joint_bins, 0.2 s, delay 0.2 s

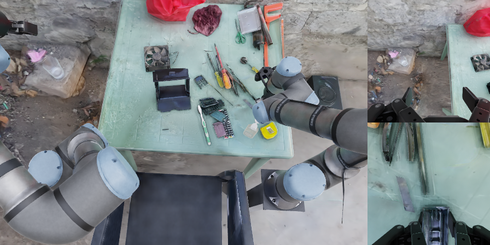R joints -62 -94 -141 -36 90 -1, 376 -381 16, 0 -1 -100, 49 -87 0, 43. L joints -44 -52 -110 -85 69 41, 375 490 444, 51 1 -86, 2 -100 -1, 87. Camera -161 -26 1108, 37 1 -93, 5 -100 1

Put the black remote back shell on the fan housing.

128 135 131 118 128 128 93 128 128 128 128 128 128 254
